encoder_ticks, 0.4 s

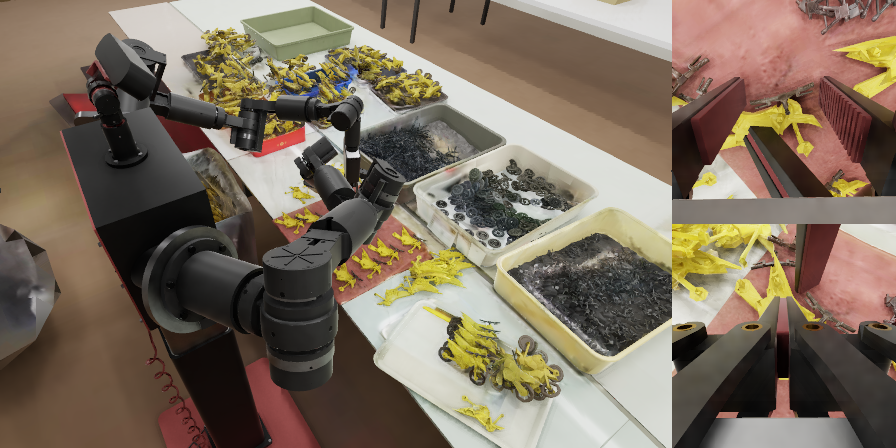R joints -14 105 27 -44 31 58 56, 508 204 30, 53 33 -78, 52 -86 0, 0. L joints 23 85 -53 -56 -49 98 -28, 535 175 20, 0 -1 -100, -47 -88 0, 58. Camera -104 -704 956, 40 61 -69, 84 -55 1
1885,3238,2352,1550,2400,2706,2681,0,2310,3020,1446,1409,1492,3165,1731,58

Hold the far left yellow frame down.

1884,3233,2355,1552,2409,2708,2672,0,2306,3021,1446,1411,1489,3170,1735,41
